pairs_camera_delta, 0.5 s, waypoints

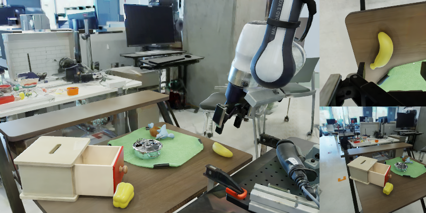R 219 75 915, -14 87 48, -81 18 -56, 84. Camera 448, 0 -95 -30

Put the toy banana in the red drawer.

position x=-11 y=+59 z=+35 rotation rx=-0.3 ry=-0.2 rz=+0.0 grip=-28
